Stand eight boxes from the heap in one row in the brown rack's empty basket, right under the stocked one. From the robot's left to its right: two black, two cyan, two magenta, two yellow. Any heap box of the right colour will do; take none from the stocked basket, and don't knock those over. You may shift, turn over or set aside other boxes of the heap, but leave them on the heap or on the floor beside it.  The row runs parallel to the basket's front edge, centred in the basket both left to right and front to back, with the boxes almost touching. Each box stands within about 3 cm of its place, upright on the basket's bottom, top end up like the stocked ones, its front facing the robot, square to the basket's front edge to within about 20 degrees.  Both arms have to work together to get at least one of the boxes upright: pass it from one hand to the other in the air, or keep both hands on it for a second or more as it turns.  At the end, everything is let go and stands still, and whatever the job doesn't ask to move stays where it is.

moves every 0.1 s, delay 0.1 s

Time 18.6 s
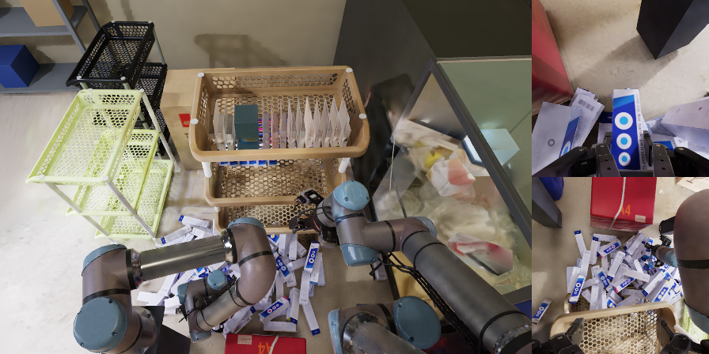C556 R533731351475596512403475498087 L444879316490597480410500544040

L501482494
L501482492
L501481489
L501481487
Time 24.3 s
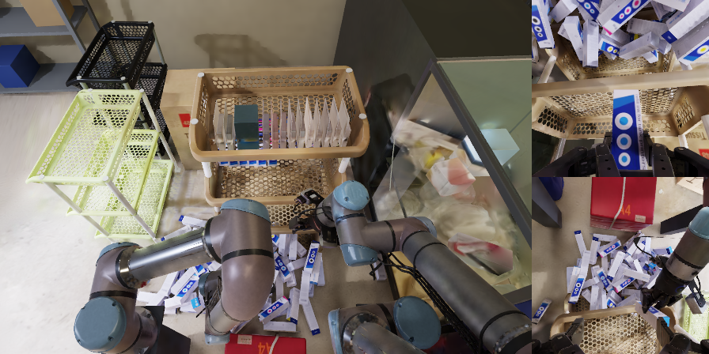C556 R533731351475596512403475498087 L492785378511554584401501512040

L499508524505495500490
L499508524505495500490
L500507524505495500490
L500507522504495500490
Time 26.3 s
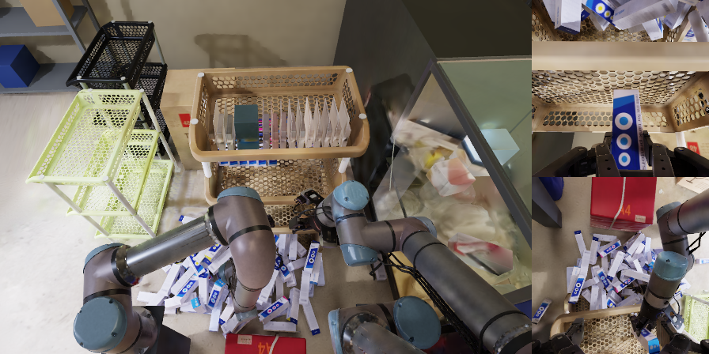C556 R533731351475596512403475498087 L492795405499543590400502498040

L498514520
L497514521
L497515521498500500490
L497514521
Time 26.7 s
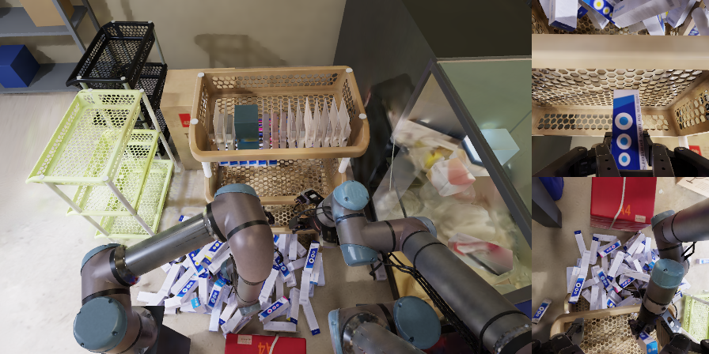C556 R533731351475596512403475498087 L492797410498544590400502497040

L498514521498500500490
L498513519
L498513520497500500490
L498514520
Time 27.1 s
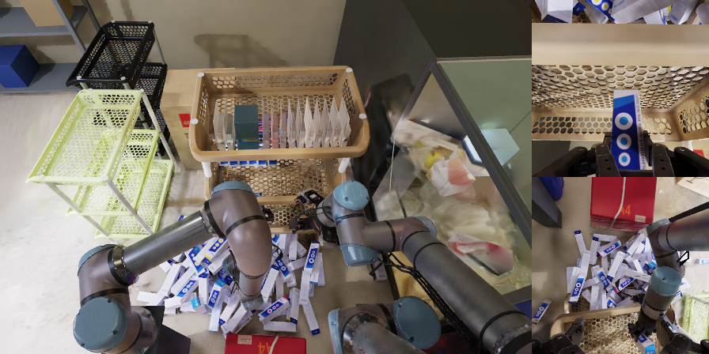C556 R533731351475596512403475498087 L491800415499546589400502497040

L498514520497500500490
L498515521497500500490
L498514521497500500490
L498513521494500500490
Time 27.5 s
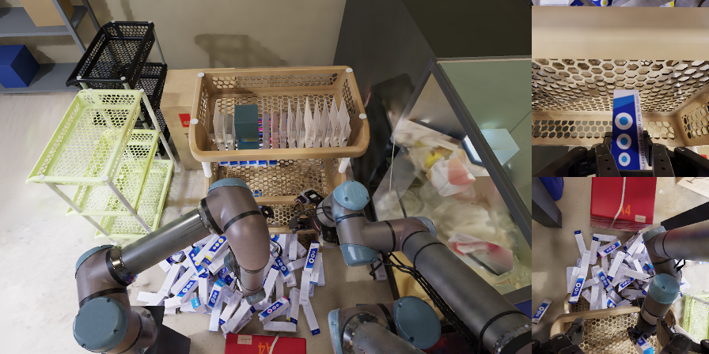C556 R533731351475596512403475498087 L491803420499548588400502497040

L498513522492500500490
L498510518492500500490
L499508518491500500490
L499508518490500499490
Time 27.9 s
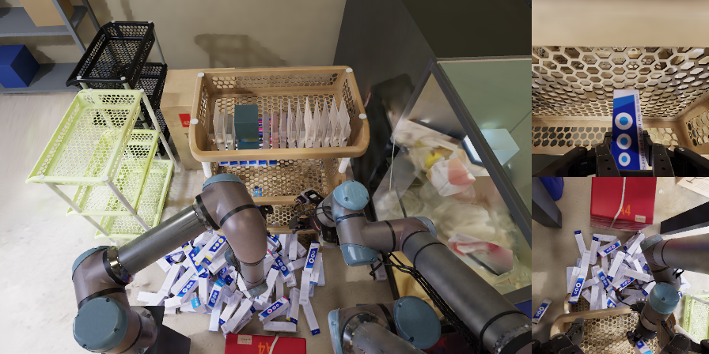C556 R533731351475596512403475498087 L491806424498552585400501497040

L499508514492500499490
L499508511494500499490
L500506506497500500514
L500505504498500500512
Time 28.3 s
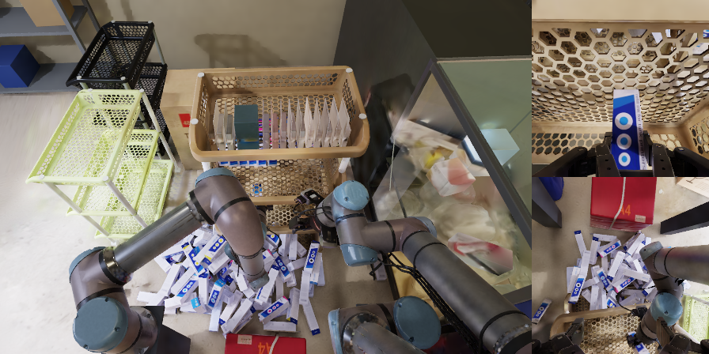C556 R533731351475596512403475498087 L491808428499558582400502497040

L500503502499500500512
L500502501500500500512
L500502500500500500509
hold
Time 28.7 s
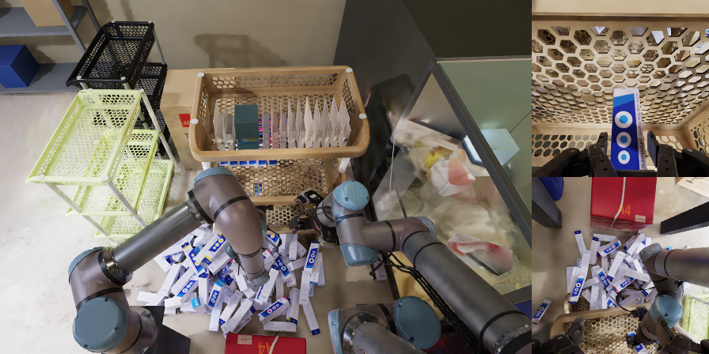C556 R533731351475596512403475498087 L491809429499559581400502497052

L500501494500500500512
L501500488500500500512
L501499482500500500512
L502497479500500500512
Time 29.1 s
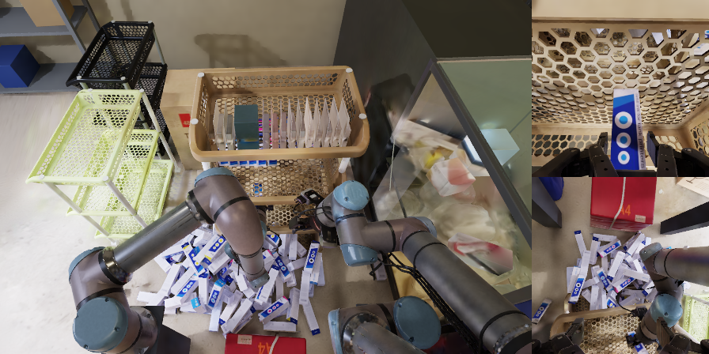C556 R533731351475596512403475498087 L491809428499559581400502497057

L502496477
L502496478
L502495477
L503494477
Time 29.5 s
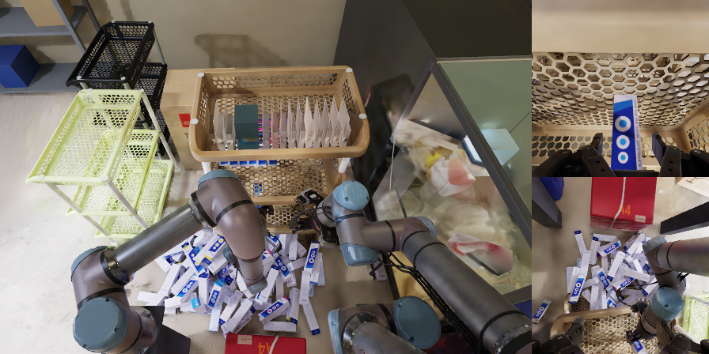C556 R533731351475596512403475498087 L491808422499559581400502497064

L503494477
L504493477
L504493476499500500500
L504493476
